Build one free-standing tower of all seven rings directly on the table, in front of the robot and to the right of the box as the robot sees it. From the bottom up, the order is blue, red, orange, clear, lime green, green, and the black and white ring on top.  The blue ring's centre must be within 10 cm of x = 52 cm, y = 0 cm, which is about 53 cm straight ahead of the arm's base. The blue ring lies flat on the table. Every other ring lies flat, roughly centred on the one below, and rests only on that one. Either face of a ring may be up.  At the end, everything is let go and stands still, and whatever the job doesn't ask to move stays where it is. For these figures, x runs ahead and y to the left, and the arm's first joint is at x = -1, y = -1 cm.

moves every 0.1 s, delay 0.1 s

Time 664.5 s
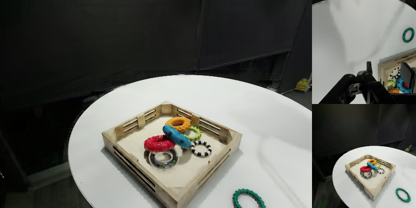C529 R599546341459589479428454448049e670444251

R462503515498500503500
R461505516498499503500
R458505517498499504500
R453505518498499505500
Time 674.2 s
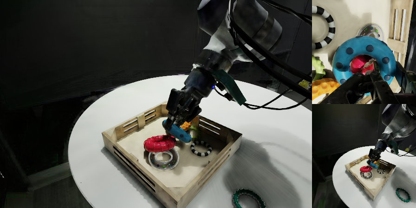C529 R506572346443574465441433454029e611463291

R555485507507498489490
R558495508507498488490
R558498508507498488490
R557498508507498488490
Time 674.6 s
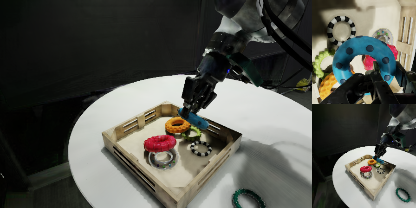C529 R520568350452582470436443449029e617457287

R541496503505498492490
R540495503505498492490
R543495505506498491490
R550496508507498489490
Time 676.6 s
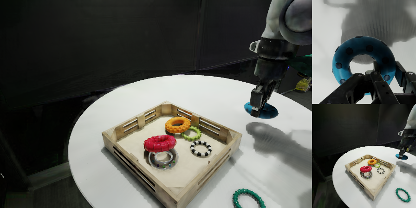C529 R576579365496600498427495432029e632449281

R508515503502500496490
R507513503501500497490
R506511503
R506511503
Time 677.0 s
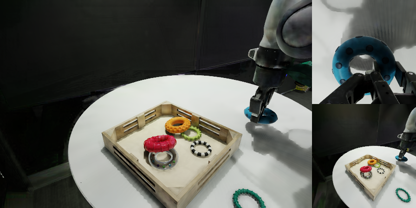C529 R577583365498600499427498432029e630450282

R505511502
R505511502
R504509501
R503506501
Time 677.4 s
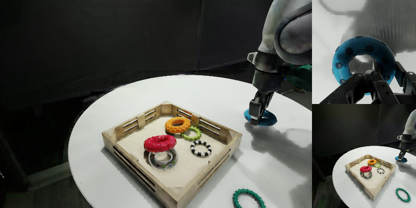C529 R578586366499600500427499432029e628451283

R503503500
R502501500
R502501500
R502501500
R502501500
R502501500
R502501500
R502500500
hold
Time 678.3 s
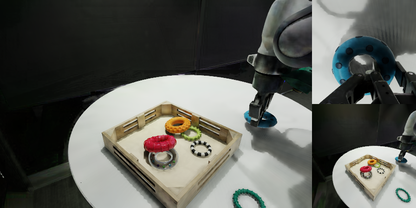C529 R578587366500600500427500432029e627451284

hold
hold
hold
hold
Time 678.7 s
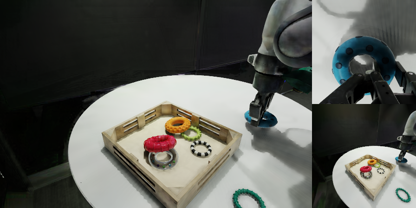C529 R579587366500600500427500432029e627451284

hold
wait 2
R501503500
R500506500
R500509501
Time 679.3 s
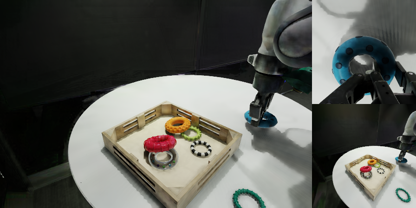C529 R579587366500600500427500432029e627451284

R500511502
R500512503
R499512503
R499508503
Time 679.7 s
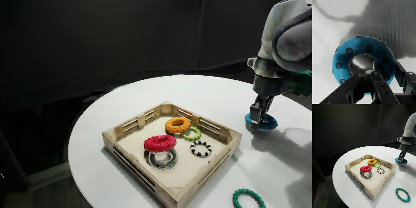C529 R579590365500600499427499432029e626452285

R498505503
R498503503
R497501503
R497501503
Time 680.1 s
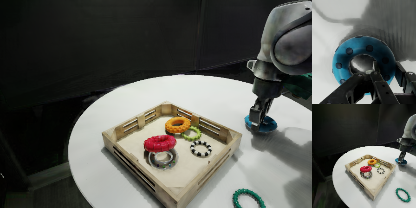C529 R579591365500600499427500432029e625453285

R497501503
R498501502
R498501501
R499501501
hold
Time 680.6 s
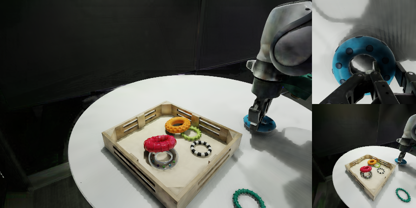C529 R579592366500600500427500431029e625453285

hold
hold
hold
hold
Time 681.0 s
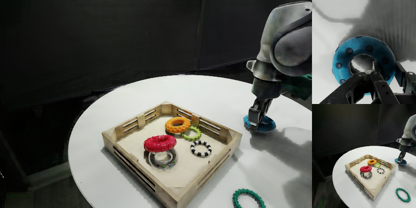C529 R579592366500600500427500432029e625453286

hold
R500500501500500500518
R500500501500500500518
R500500501500500500518
R500500501500500500511
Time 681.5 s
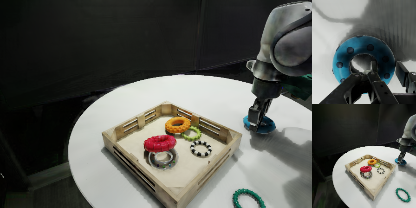C529 R579592366500600500427500432039e625453286

hold
hold
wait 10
R500487500
R500475499
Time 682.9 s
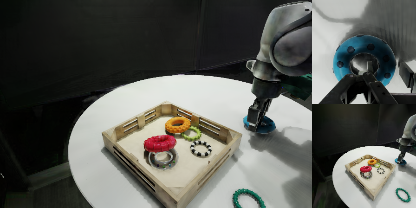C529 R579592366500600500427500432047e625453285

R496453497498497500500
R494435493495495499500
R484436489494494499500
R475446486494494499500
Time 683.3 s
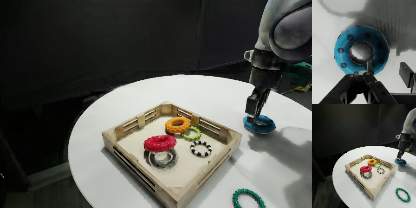C529 R575582367498600498429497430047e628451284

R469460483494493498500
R478478485496495497500
R474489486496495497500
R470495487495495497500
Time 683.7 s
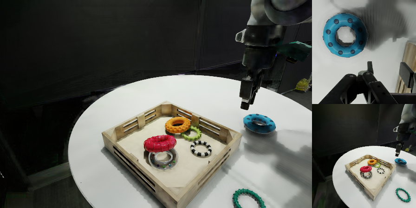C529 R566570364497600494434493425047e630450281

R462497487494495497500
R468499490495496498500
R466499491495496498500
R464499490495496498500
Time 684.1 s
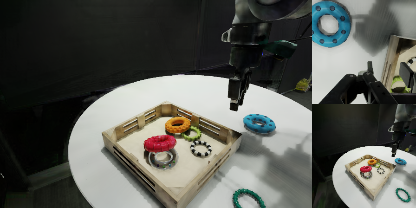C529 R556568360498599490437491423047e625452282

R459497489494495498500
R468497491495496497500
R466497492495496497500
R464497492495495497500
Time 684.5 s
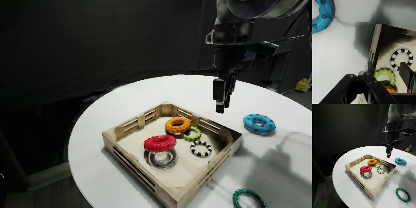C529 R545568357498599485441487420047e619455284

R458497490495495498500
R467497492496496498500
R466498492496496497500
R464497492495495497500
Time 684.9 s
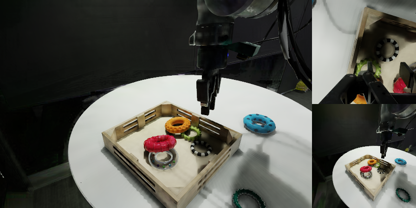C529 R533568354499598481445484418047e613459287

R458496490494495497500
R467497493496496498500
R465497494496496498500
R464497493496496497500
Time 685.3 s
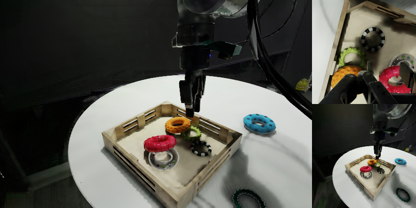C529 R522567351500597477449480416047e607465289

R458495492495495497500
R466496494496496497500
R466499495496496498500
R467501495496497497500
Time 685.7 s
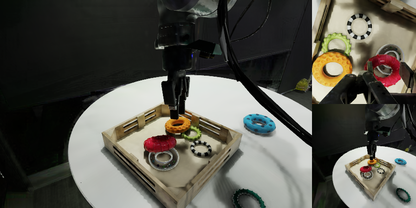C529 R511566348501596473454476414047e601473292

R468501495496497497500
R470500496497498497500
R475500497498499497500
R481503498
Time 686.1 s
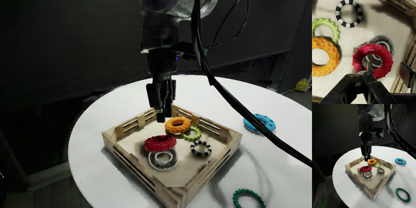C529 R502567346502595469459473413047e595482295

R487505497499502497500
R491505497500502497500
R494505496500503497500
R495503496500503497500
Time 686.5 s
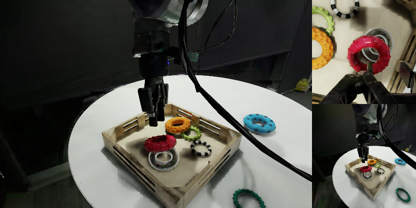C529 R498570345503595468460472413047e592488297

R496503495500503497500
R496503495500503497500
R497501496500503497500
R498499497500503497500
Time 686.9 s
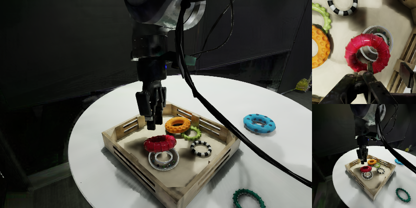C529 R496571344503594467461471413047e591490297

R500498498501503497500
R501497498501503497500
R501496498501503496500
R501496498501503496500
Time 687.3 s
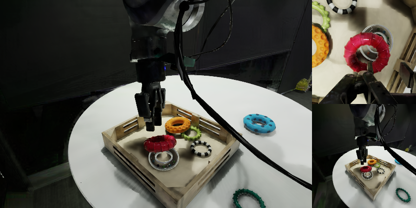C529 R496572344503594467461471413047e591490297

R501497498501503497500
R501499499501502498500
hold
R502501500
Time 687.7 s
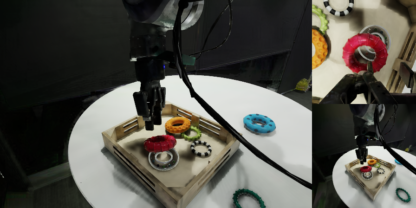C529 R496571343503594467458471414047e591491297

R502501501
R502501502
R502500502
hold
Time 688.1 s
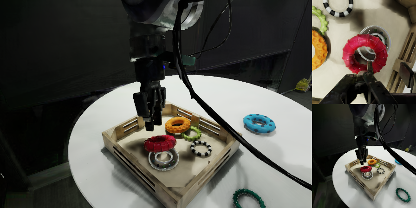C529 R496571343504594467458472414047e590491297

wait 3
R499510496
R498519492499500501500
R498520492
R498524492
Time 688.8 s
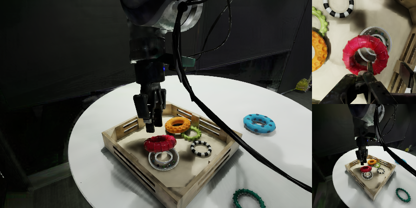C529 R496573342505594467458472414047e590491297

R497523493
R497521493500501503500
R497518492500501504500
R498515492499501504500
